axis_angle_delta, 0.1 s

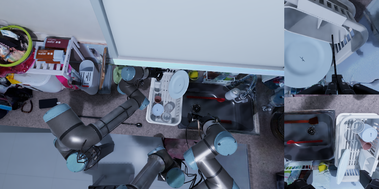R 377 -357 614, 46 3 -89, -2 100 2, 88. L 654 -150 475, 41 -69 -60, 88 47 6, 4. Camera 231 -67 1472, 23 3 -97, 14 -99 0

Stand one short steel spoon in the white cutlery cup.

left position: -0.1 0.3 -2.6; rotation: 0.89 0.29 0.36 0.2; gripper: 0.0
